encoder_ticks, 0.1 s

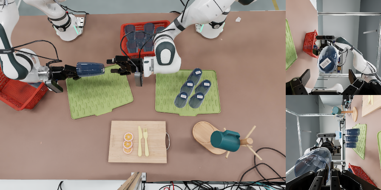R joints 5 17 -9 -134 89 85 -62, 463 -266 254, -2 100 3, 0 3 -100, 8. L joints -14 35 -37 -104 -114 134 61, 455 -133 297, 1 -100 -1, 0 -1 100, 90. Camera 891 64 1040, -35 -3 -93, 0 100 -3
2109,2243,1949,519,3060,3010,1343,8,1894,2447,1629,866,746,3572,2743,90

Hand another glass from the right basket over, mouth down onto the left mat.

2112,2228,1946,509,3060,3009,1350,0,1895,2447,1630,866,747,3572,2743,90
